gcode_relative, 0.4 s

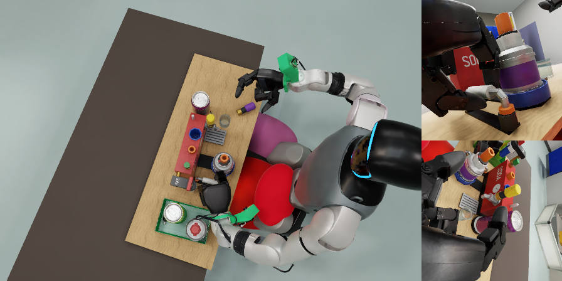R 281 -135 214, 22 97 -9, 98 -22 0, 75, tips -4 40 135, -6 127 128, -42 41 60. L 300 101 46, 47 -40 -79, -9 87 -49, 15, tips 6 -75 128, 2 -99 124, -42 -41 59. Camera 259 236 1110, 9 -24 -97, -93 -36 0

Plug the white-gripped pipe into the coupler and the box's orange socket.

T1 G91 G1 X0.0 Y0.0 Z0.0 A0.0 B0.0 C0.0 S81.3
T2 G91 G1 X-4.0 Y-4.6 Z37.0 A0.2 B-0.1 C-0.1 S0.0
